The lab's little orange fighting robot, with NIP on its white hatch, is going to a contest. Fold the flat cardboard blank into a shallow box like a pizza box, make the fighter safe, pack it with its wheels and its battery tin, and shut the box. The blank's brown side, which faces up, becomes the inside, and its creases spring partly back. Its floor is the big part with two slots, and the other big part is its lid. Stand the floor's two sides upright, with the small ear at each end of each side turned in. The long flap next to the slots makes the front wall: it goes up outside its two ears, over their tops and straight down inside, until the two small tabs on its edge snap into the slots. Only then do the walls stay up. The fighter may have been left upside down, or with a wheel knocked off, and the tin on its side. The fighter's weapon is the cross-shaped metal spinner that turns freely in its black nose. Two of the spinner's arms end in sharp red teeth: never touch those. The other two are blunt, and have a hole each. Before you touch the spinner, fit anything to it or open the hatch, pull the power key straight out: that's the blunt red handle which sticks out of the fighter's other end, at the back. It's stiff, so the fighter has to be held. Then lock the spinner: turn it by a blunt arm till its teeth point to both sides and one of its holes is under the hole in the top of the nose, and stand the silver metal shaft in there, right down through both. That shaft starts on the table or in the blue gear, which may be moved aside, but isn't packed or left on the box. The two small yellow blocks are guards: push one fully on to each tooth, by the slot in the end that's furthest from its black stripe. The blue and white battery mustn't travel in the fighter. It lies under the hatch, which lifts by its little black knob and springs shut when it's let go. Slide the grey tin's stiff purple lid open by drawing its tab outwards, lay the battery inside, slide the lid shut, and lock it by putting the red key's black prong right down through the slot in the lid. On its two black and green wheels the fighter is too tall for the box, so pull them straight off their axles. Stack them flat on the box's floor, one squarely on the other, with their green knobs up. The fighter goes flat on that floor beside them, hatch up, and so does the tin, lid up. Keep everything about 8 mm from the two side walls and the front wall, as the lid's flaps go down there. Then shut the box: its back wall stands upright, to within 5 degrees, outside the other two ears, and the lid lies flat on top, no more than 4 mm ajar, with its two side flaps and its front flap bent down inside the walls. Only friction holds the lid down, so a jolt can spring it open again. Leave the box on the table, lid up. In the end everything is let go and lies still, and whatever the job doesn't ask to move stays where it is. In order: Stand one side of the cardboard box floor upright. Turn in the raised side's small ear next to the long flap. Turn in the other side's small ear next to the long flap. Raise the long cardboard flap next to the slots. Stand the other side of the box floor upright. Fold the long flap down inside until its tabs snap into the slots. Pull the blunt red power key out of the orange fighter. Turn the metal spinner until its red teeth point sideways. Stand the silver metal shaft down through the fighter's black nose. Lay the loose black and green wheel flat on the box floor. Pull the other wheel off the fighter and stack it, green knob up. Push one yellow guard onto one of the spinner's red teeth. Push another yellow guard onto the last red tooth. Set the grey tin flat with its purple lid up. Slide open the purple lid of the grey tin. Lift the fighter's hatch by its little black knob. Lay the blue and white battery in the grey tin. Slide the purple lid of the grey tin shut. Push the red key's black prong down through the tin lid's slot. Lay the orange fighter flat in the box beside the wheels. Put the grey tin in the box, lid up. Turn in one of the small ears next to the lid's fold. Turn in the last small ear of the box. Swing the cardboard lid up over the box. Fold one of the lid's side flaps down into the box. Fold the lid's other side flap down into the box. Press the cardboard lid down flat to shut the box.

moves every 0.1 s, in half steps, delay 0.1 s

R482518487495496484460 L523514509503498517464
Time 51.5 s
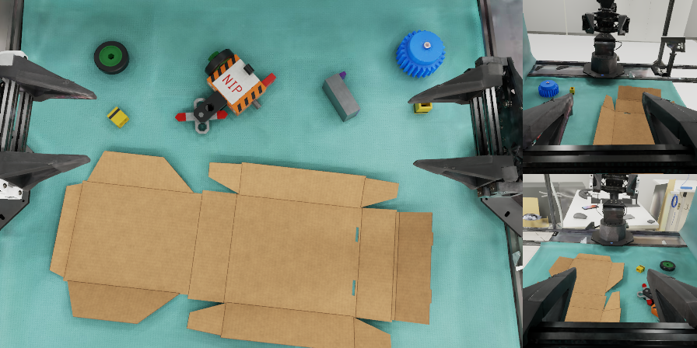C577 R543625289400502497497499600066 L458620288600498502502493400066

R464538471490492470460 L549528518506494532464
R452544460487490461460 L564536525506492542477
R449542455485490459467 L566538529506492542495
R453544456488492459479 L565540526506496542500
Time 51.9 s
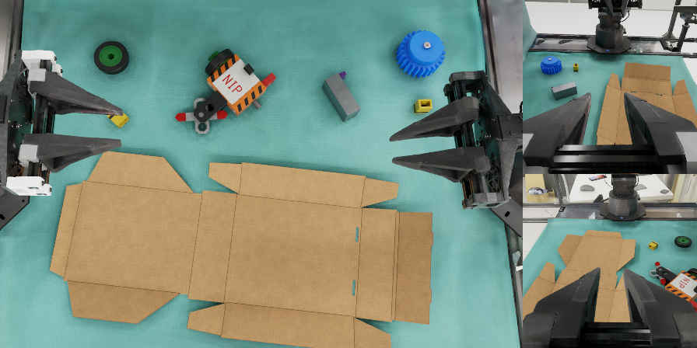C577 R538633285403521492493505600012 L466627290598518505506496400031

R457548454488494459500 L565540526506498542500
R471526469492496474500 L544522518503500527500
R475526467496498475500 L543524516498502526500
R471534461497498470500 L547532517497504530500
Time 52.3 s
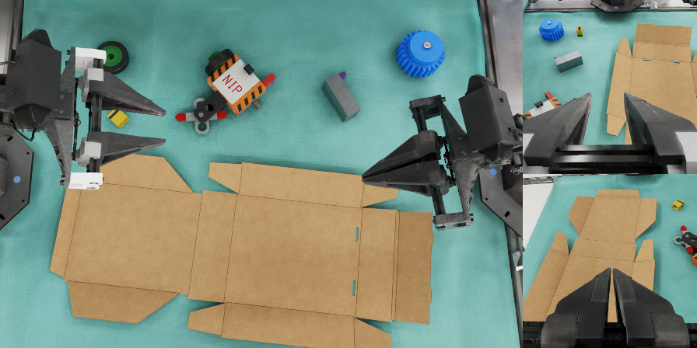C577 R533643278411543487492513599000 L475637293591542506506502400030

R477526468501498476500 L539522514493500522500
R478528466503498475500 L539526511493502522500
R477538463503498470500 L544536510494508528500
R481530469502498477500 L536526512496506522500
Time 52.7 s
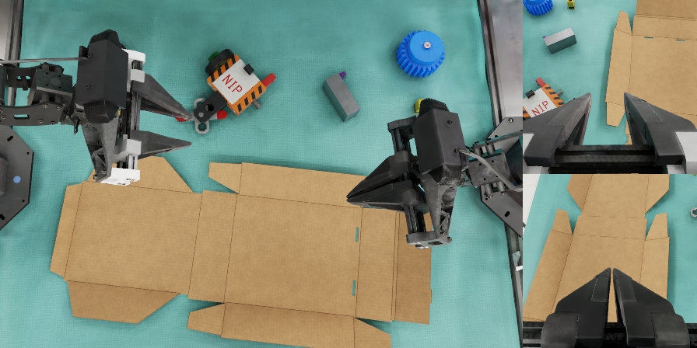C577 R530651273421559486495516599000 L482645294581558502503500400030

R485532467501500476500 L536530512493506522500
R484540461501502471500 L544536508494510525500
R487532468502500477500 L536530509495508521500
R488534466505502476500 L537534507492510521500
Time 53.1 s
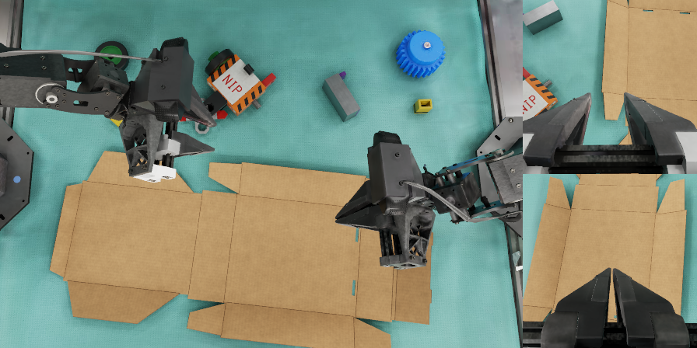C577 R528660267433574488499515599000 L488655295569572496497496400030

R489540464506504472500 L540542507489514522500
R492532467505502476500 L532532507490510517500
R496536465508504476500 L534532505486512519500
R496542465510506473500 L535538503483516520500
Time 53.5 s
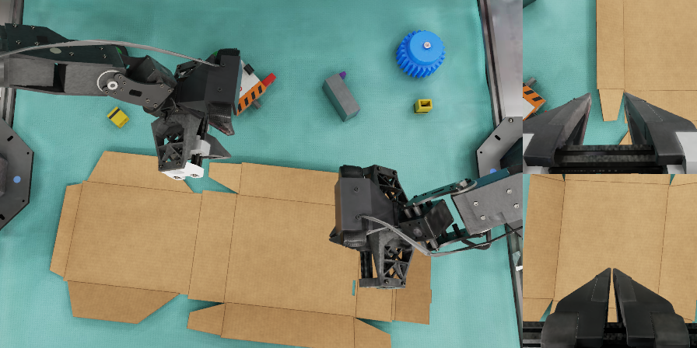C577 R528669262448585492503511599000 L493665295556582486491489401030

R497528470509502482500 L529524504487512515500
R497522473509504484500 L525516506487508508500
R497520478508504486500 L525512503490510503500
R498520476508504486500 L522512504490508503500
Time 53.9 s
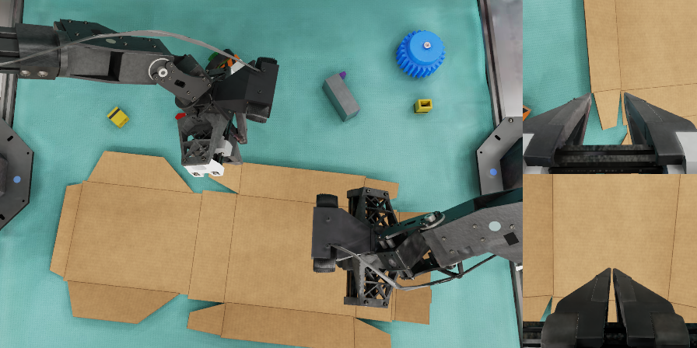C577 R529677258461592499508504600000 L497673294545586474485479403030

R497514480506502489500 L519502504493506500500
R495500486 L519498504493504500500
R493488490 L518494506494504498500
R493484492 L516494505494504498500
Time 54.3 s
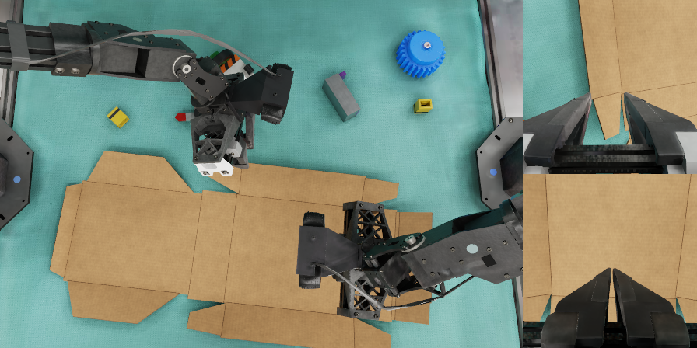C577 R529682256469595503509499600000 L498678294540586469482474405030

R492484494 L515490506494504498500
R492482494 L515490506494504498500
R492484494 L515490506495504496500
R495486496 L514488505497504498500
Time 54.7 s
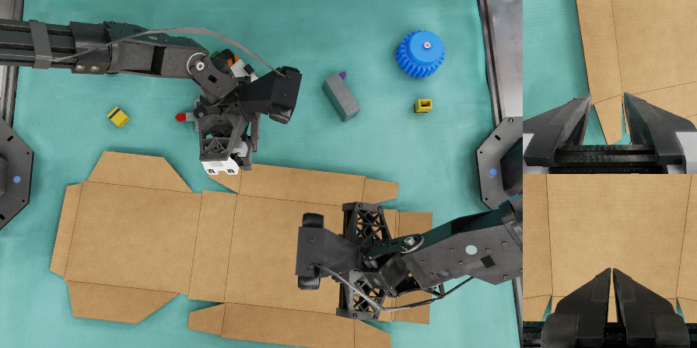C577 R529681256469595504509499600000 L500681293536586464480469407030

R497488498 L511482506
R497490498 L510476507499502494500
R497490498 L508476509500500493500
R498492499 L508474509500500493500
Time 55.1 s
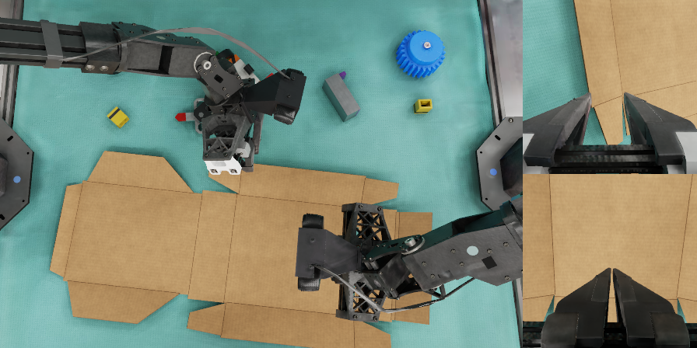C577 R529681255468595503509500600000 L500683293534586462479467408030

R500496500 L508474509500500493500
L508476506500500493500
L506478502502500494500
L504482501
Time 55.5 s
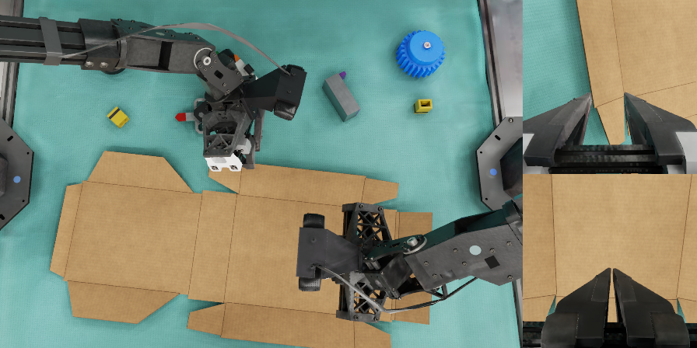C577 R528680255467594503509500600000 L501681294536585462479468408030

L504490501
L502496501
hold
hold
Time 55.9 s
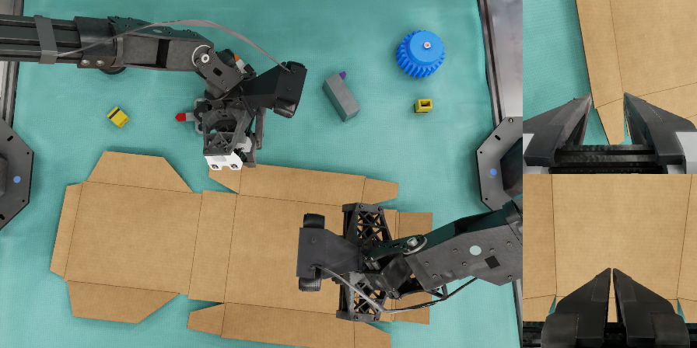C577 R528680255467594503509500600000 L501680294537585462478468408030

hold
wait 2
R499524502
R500542500
R503558502
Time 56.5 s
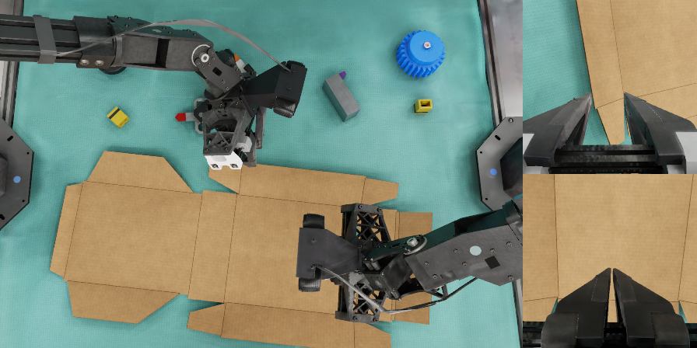C577 R528680255466594502509501600000 L501680294537585463478469408030

R509550504
R511546506504500495500
R511546508504502495500
R512546507504500495500
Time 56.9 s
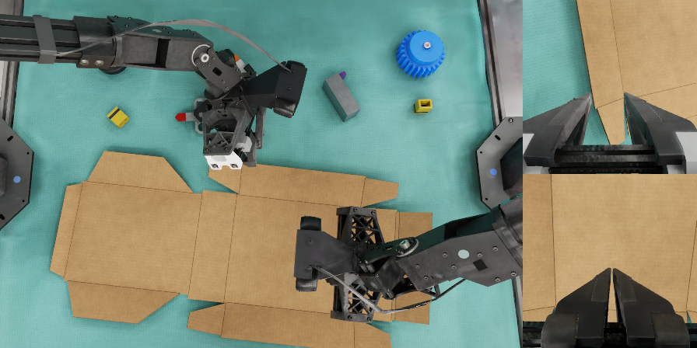C577 R527685254464593502510502600000 L501680294537585463478469408030

R511542506504500495500
R511538506502500494500
R512538507503500492500
R514538508503500492500
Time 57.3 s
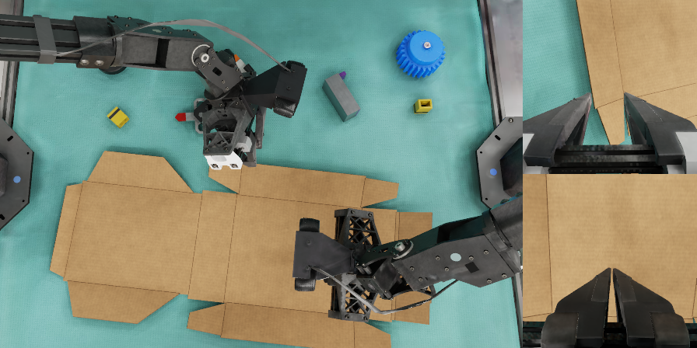C577 R527689254464593502510502600000 L501680294537585463478469408030

R514538508505500494500
R514532508504500495500
R512524507
R512522507502500494500
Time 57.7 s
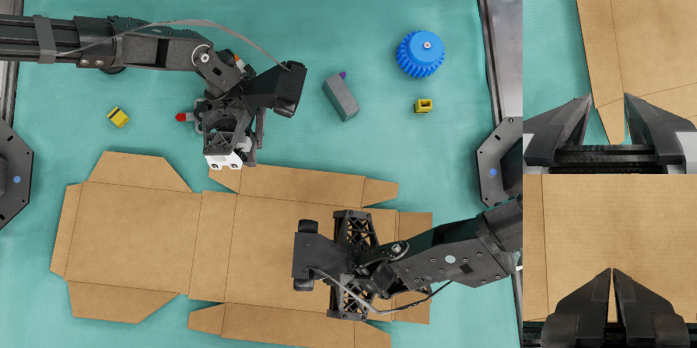C577 R527692254464593502510501600000 L501680294537585463478469408030

R514522508503500492500
R514520508503500492500
R511520508504500495500
R510514507
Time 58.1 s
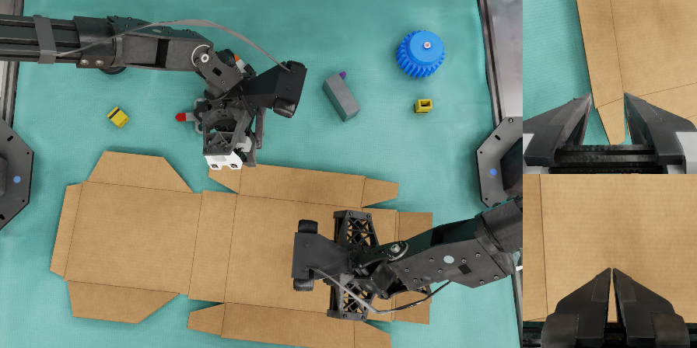C577 R527693254465594502510501600000 L501680294537585463478469408030

R506510505
R503504502
hold
hold
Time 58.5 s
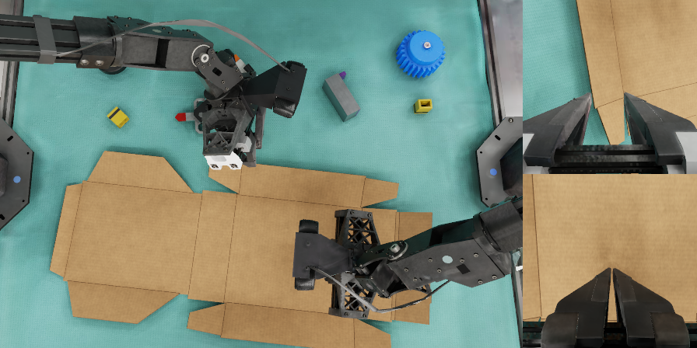C577 R528694255466594503510500600000 L501680294537585463478469408030

hold
R500506500
R500512500
R500514500
R498514499
R500514500
